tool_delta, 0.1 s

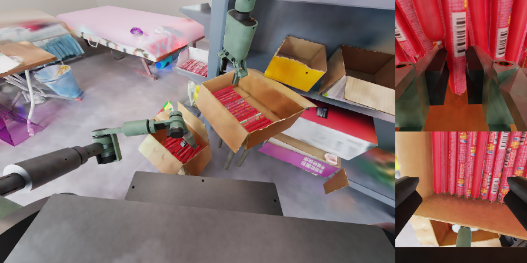R 123 284 500, 3 98 20, 49 17 -86, 70. L -35 732 459, 17 97 16, -68 0 73, 14. Base. Head 5 52. Camera 876, 0 79 62, 100 0 0

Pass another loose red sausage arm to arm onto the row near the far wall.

R459504487511495495492 L500500491500489500486 E499499
